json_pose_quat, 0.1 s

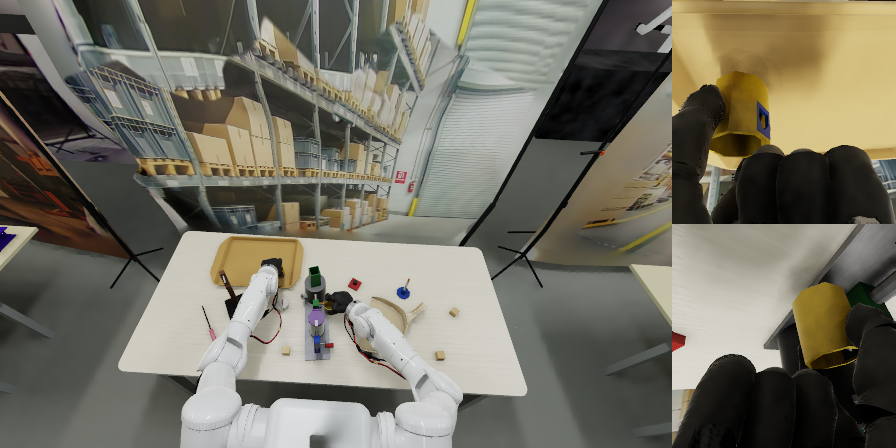R 497 -3 62, -8 73 -68, -99 -11 1, 37, tips 8 -113 206, 12 -162 200, -3 -123 128, 10 -123 116, 29 -121 107. L 659 247 55, 21 -38 -90, 86 51 -1, 36, tips -7 121 222, -7 165 205, -14 122 126, 0 125 114, 14 123 106. Camera -74 -20 1255, 66 1 -75, 5 -100 3
{"right": {"position": [0.497, -0.003, 0.062], "rotation": [0.266, -0.680, 0.614, 0.301], "gripper": 0.037, "thumb": [0.008, -0.113, 0.206], "index": [0.012, -0.162, 0.200], "middle": [-0.003, -0.123, 0.128], "ring": [0.010, -0.123, 0.116], "little": [0.029, -0.121, 0.107]}, "left": {"position": [0.659, 0.247, 0.055], "rotation": [0.190, 0.480, 0.849, -0.114], "gripper": 0.036, "thumb": [-0.007, 0.121, 0.222], "index": [-0.007, 0.165, 0.205], "middle": [-0.014, 0.122, 0.126], "ring": [0.000, 0.125, 0.114], "little": [0.014, 0.123, 0.106]}}

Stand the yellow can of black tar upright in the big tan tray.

{"right": {"rotation": [0.266, -0.680, 0.613, 0.300], "gripper": 0.032}, "left": {"position": [0.662, 0.246, 0.047], "rotation": [0.192, 0.475, 0.851, -0.112], "gripper": 0.031, "thumb": [-0.008, 0.121, 0.222]}}
